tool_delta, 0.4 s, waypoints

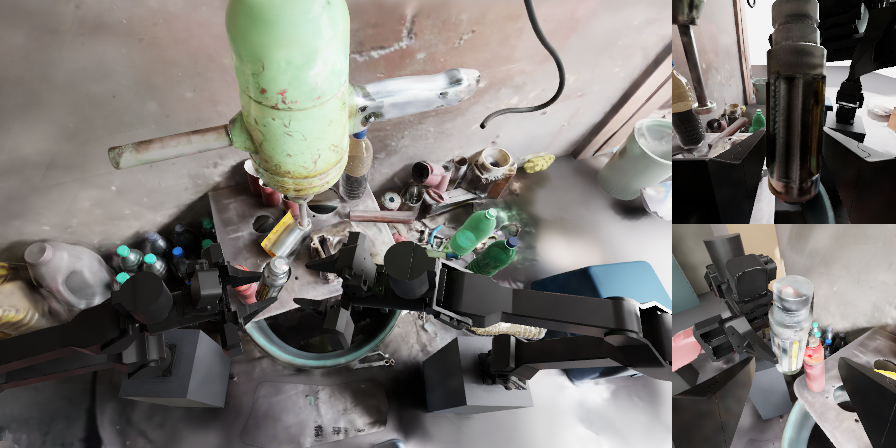R -34 571 214, -94 30 18, 24 17 96, 63. L -104 609 220, 94 12 32, 32 -1 -95, 37. Camera 835, 2 87 50, 100 -2 0

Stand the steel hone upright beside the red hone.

R547494534501504502501 L500500500500500500463
